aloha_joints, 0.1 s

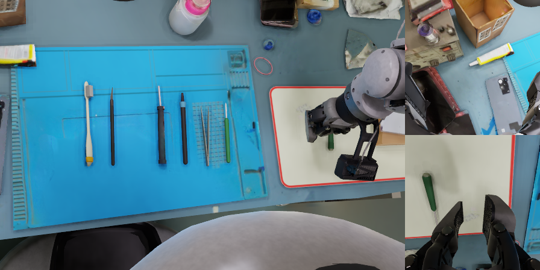R joints -142 67 88 -108 -107 -8 -20, 277 -324 57, -17 1 -98, 9 100 0, 24. L joints 109 -79 -122 -134 51 -30 -61, 356 336 219, 78 -24 -58, -29 -96 -1, 121. Camera 141 191 852, 15 -33 -93, -6 -94 33
[1.898, -1.386, -2.123, -2.331, 0.891, -0.524, -1.060, 1.00, -2.479, 1.178, 1.534, -1.882, -1.861, -0.140, -0.347, 0.20]

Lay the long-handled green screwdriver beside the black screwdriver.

[1.898, -1.386, -2.123, -2.331, 0.891, -0.524, -1.060, 1.00, -2.472, 1.150, 1.493, -1.856, -1.887, -0.106, -0.367, 0.20]
